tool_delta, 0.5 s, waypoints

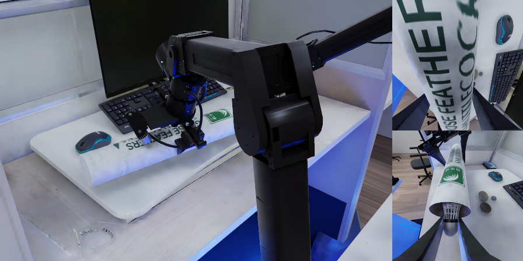R 111 420 807, -71 44 -55, -61 0 79, 25. L -52 407 686, -21 92 32, -54 -39 75, 67. Camera 516, 0 49 87, 100 0 0

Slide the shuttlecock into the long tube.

R501501511499499501499 L500501500500499500460
